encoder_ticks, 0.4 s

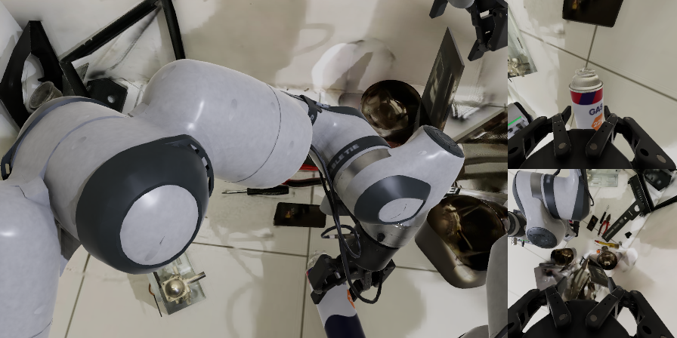R joints -111 55 125 -127 -43 88 -76, 421 -376 391, 0 1 -100, 98 21 0, 89. L joints -35 46 -35 -101 21 109 -83, 196 -171 37, -25 42 -87, -2 -90 -43, 74. Camera -79 32 976, 51 -12 -85, -22 -97 0
780,2677,3465,603,1562,3053,1189,89,1653,2573,1651,894,2292,3289,1104,74

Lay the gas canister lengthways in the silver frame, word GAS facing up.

780,2677,3465,603,1562,3053,1189,89,1597,2625,1685,998,2278,3185,1068,34
